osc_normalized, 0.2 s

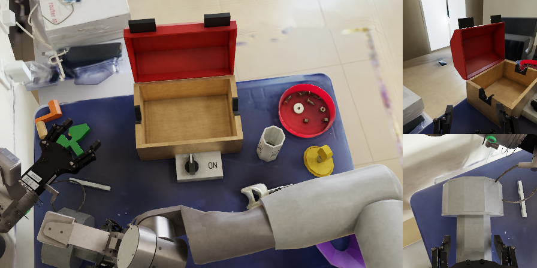R 292 189 94, 20 47 -86, 92 -40 -1, 69. L 507 202 144, 70 -70 -10, -71 -71 0, 67. Camera 153 12 988, 36 -5 -93, -14 -99 0

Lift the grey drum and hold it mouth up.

[0.008, 0.024, -0.035, 0.000, 0.000, 0.000, -1.00, 0.000, 0.000, 0.000, 0.000, 0.000, 0.000, -0.93]
